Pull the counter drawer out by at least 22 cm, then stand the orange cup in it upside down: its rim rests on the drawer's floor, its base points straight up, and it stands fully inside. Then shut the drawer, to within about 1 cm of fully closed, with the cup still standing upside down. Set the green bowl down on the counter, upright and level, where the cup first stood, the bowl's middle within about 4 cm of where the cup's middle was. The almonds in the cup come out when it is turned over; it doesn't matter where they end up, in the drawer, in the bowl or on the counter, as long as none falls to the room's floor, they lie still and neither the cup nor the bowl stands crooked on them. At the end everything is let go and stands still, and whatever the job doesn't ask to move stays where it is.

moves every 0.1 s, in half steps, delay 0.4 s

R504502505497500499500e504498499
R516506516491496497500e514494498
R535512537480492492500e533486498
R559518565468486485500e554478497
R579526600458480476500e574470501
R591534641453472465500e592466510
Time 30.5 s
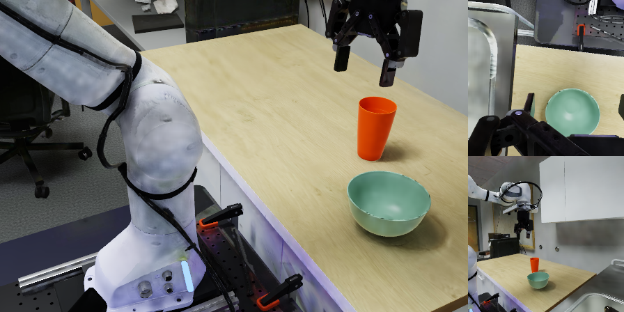C534 R546584416492598481446512583087e437527403

R590542685452462457500e604464522
R577548734455452447500e610464540
R547556783464440440500e610468559
R525542711477454455500e577478548
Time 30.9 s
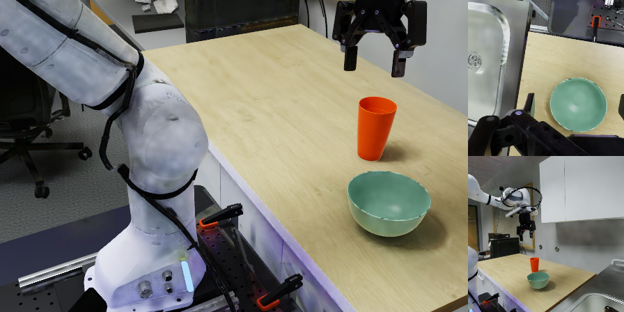C534 R556587428504593465440531574087e444524404

R488550740487446454500e571484561
R446562777497432453500e562488574
R449546717501446464500e544492557
R385570753505434465500e540496575
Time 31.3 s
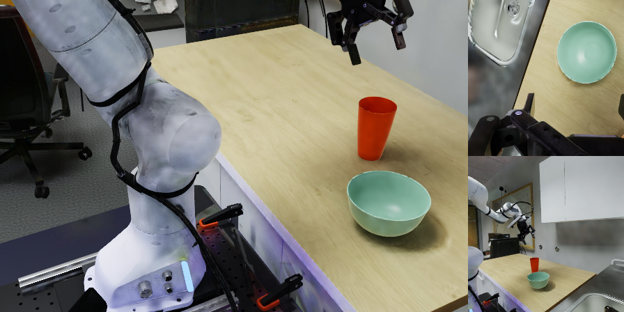C534 R563594466539579452435560547087e458519409

R323590775515420468500e531502589
R353572713513436477500e521502571
R284596714517428482500e512506582
R355566634513452489500e506506555
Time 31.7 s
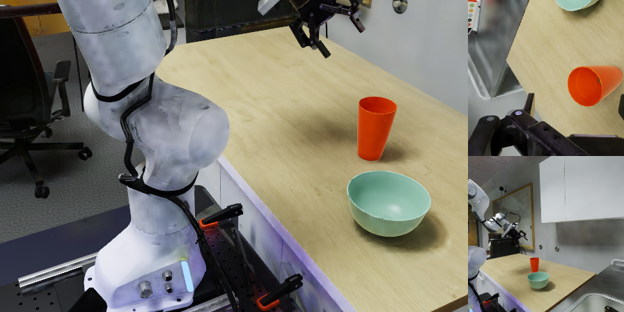C534 R554603502566568468437573526087e466518419

R286588649517436494500e497510568
R216610642520422502500e487514576
R267588604515438501500e488512559
R227604573515436508500e479516564
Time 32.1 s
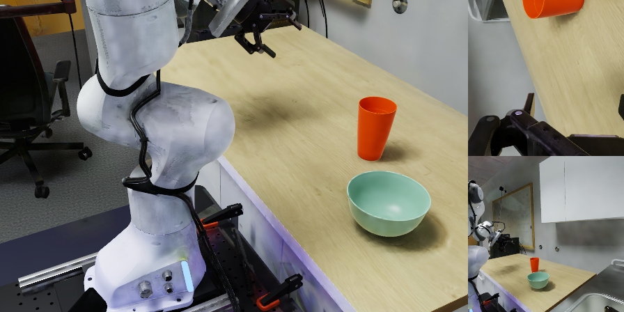C534 R525616536579561500439579508087e468518430

R213608544513434515500e472520562
R286580527510450511500e477514545
R281582499507452515500e470516544
R295576484505454515500e470516537
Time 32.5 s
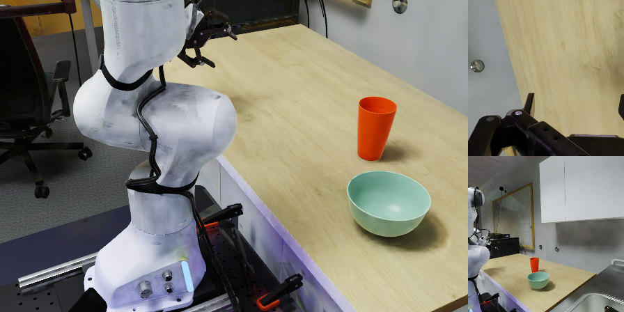C534 R487630553573561532438578492087e466520440

R308570475503456516500e471516533
R358554473502468512500e476512523
R420530482503482508500e485506513
R469512495504492505500
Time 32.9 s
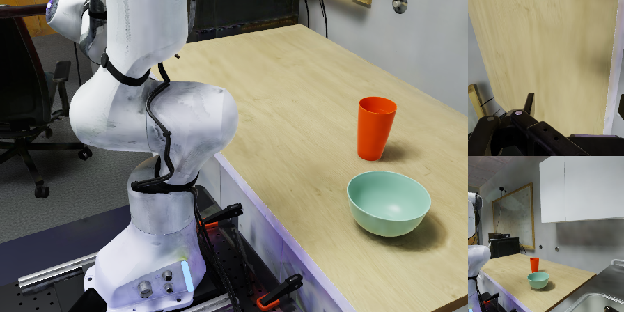C534 R450643556555565553437574476087e462523447

R492500503503496503500
R497498505
R499498504
R499496504
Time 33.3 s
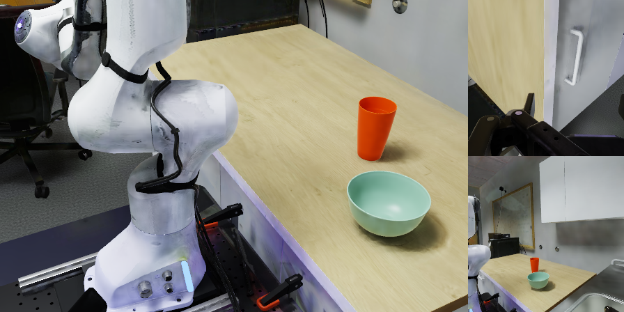C534 R432651552545567559437571468087e459524451

R501498504
hold
hold
hold
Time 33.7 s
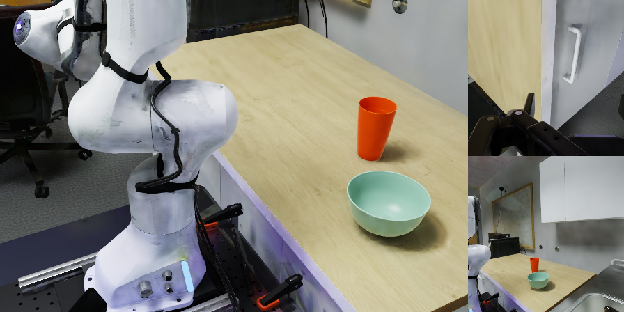C534 R432650552545567560437571468087e459524451

hold
hold
hold
hold
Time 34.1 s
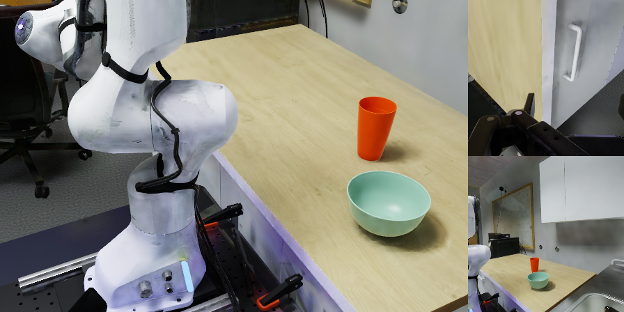C534 R432650552544567560437571468087e459524451

hold
hold
hold
hold
hold
R499496498
R499496498
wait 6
R506518504503500497493
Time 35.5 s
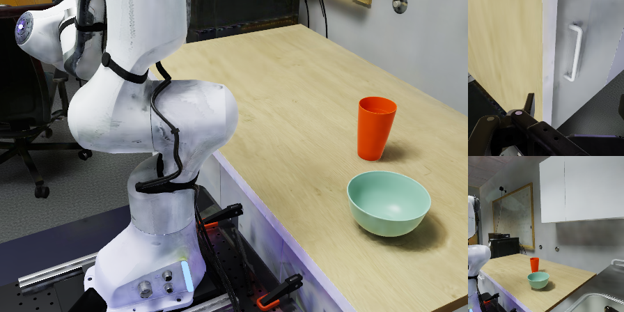C534 R432650552544567560437571468087e459524450

R512534511506498494493
R528580527515494487476
R543624541518490479482
R551656553522490476468
R549672560522490476478
R540656569518492479478
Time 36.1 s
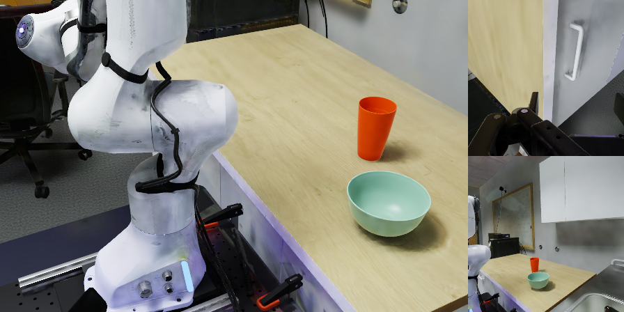C534 R433652553544563564439573469078e459526454

R531638576517492482488
R526606580513496487490
R527582582510498491500
R527564582506500494500
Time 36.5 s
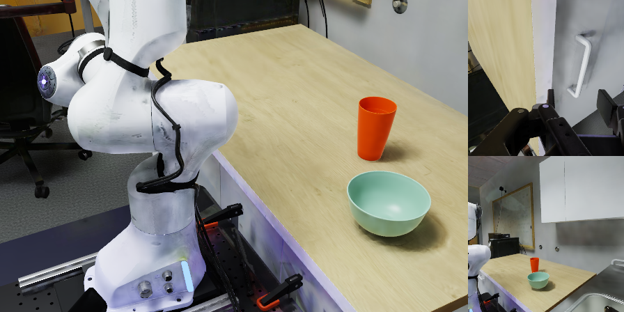C534 R443672558546551573450582474045e458535469

R529552581504500494500
R525546570
R521546558
R513540540
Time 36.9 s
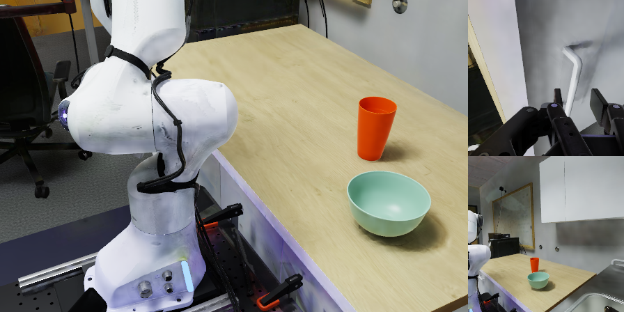C534 R448684567546546576454585476036e457547481

R507534527
R504528518497500499464
R502524512497500499464
R502522512499500498467
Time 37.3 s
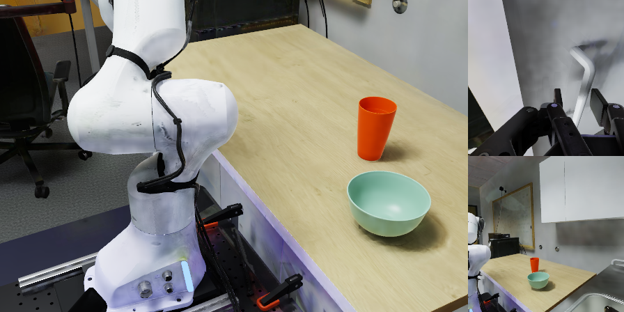C534 R452687575547544577455586478036e458552485

R504518511499500496477
R508508512501500496486
R507502508501500496489
R507502508501500496489
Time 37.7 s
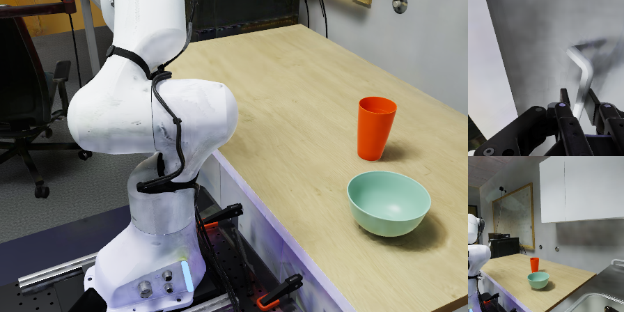C534 R451689576546545576454586477013e458554487

R507502508501500496489
R507502508
R507502508
R507502508
R507502508
R489502499
R474502492
R429502469
R385500445
R340500422
R307500406
R292500398
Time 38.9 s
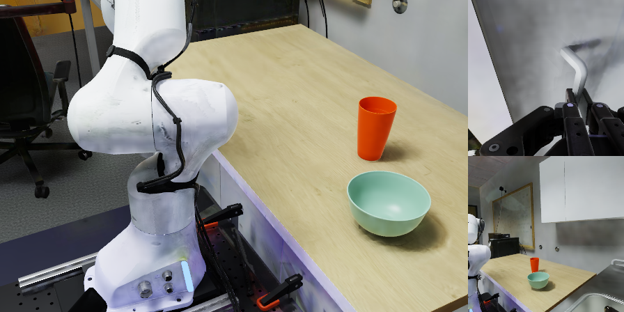C534 R451690576547545576454586477011e456555487

R292500398
R302500403
R312500408
R324500413
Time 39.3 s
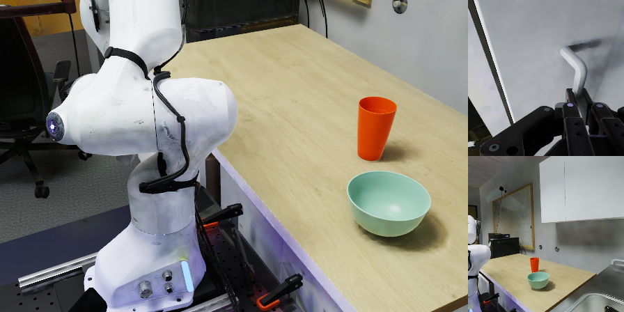C534 R432690566548544576455587479011e448556486

R330498417
R345498425
R357498431
R390498448
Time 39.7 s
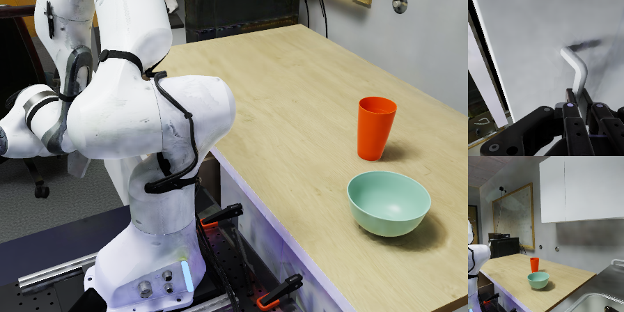C534 R405690552546544577455586478011e436560482

R418498462
R453498480
R476498491
R491498499499504496523
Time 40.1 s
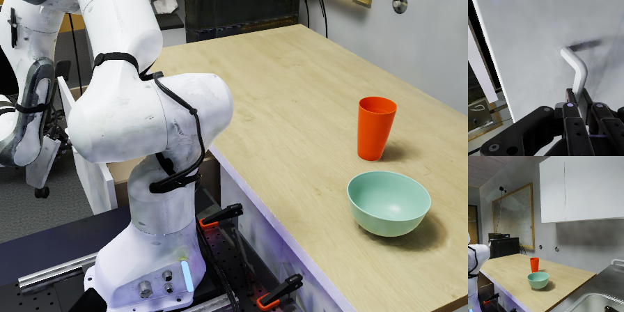C534 R385690542546544577455586478011e426565479

R494498502499504496523
R494498502499504496523
R499500496499502496514
R503500491499502496505
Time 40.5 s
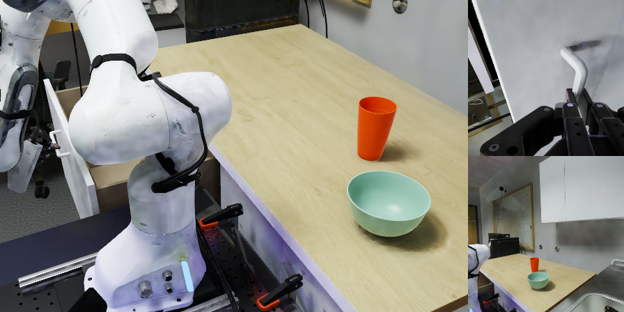C534 R379690539545544577455586478011e423567478

R504500488
R504498488
R501496491
R501496496
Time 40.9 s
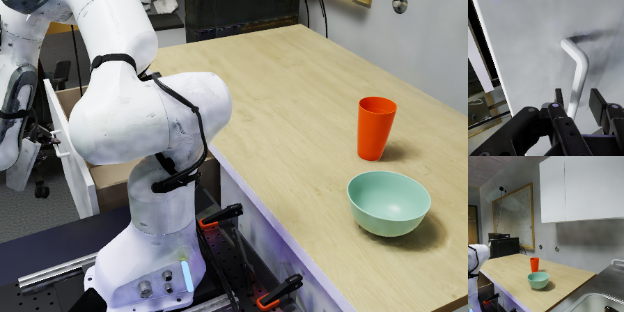C534 R378690541546544577455586478033e422568478

R501496497
hold
hold
R494490487
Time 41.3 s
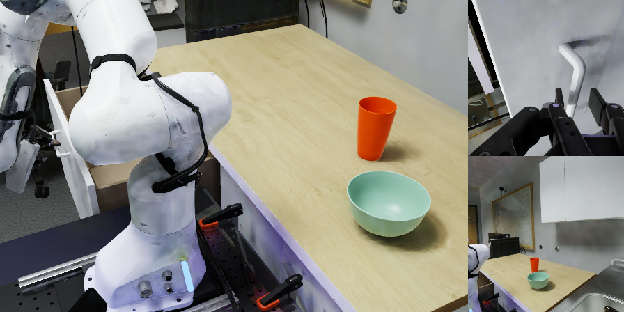C534 R378690539547544577455587478033e422568478

R485482473
R479462450499500503500
R477446432498498507500
R505418420493496517500
R537394414490494528500
R576376418487496538500
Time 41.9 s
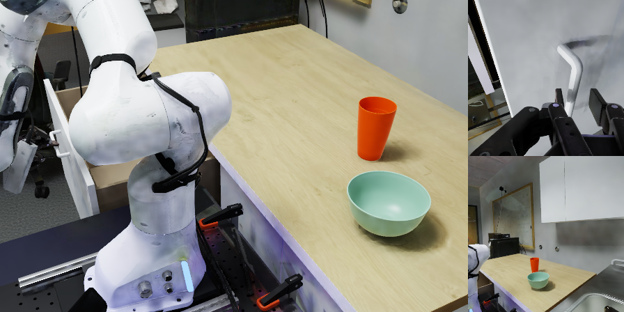C534 R377689536548544576455586478033e422566477

R606366425483496544500
R639364450473500545510
R662364468468504544510
R681368499460508538518
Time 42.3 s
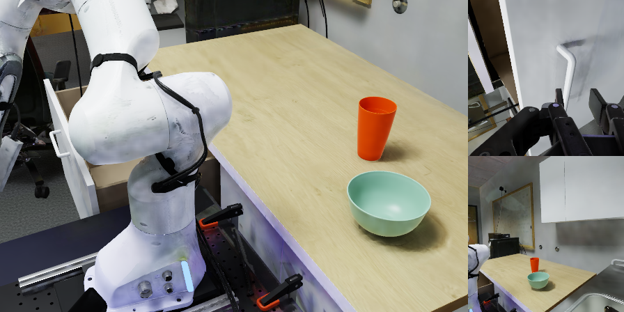C534 R374679524543553573447580472033e429555472

R684372521460510532510
R641388531480506521509
R621396536485506518512
R588426517488504515512
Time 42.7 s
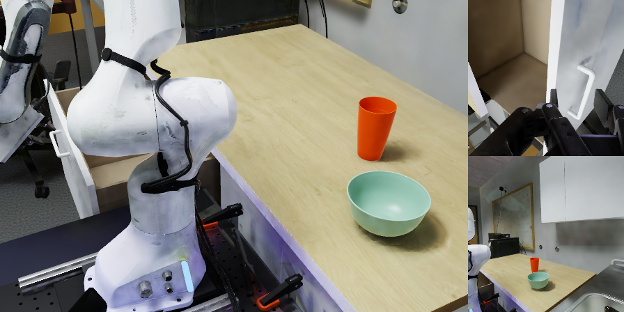C534 R390664517530577556429557459045e448531457

R594432522478506518510
R580444524482504516500
R598434535473506520511
R571450525482502514511
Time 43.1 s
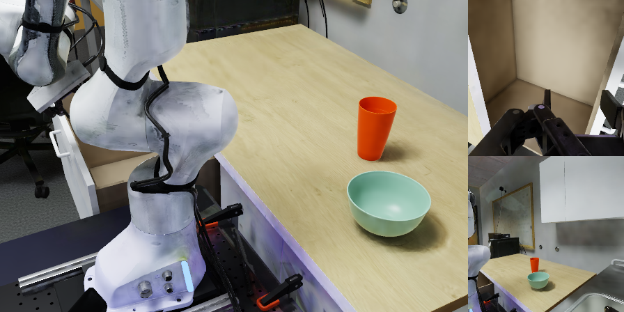C534 R409650523524588540421542455065e458520433

R590438531472506518509
R591436533468508517508
R595428538465508520508
R575440536471506516508
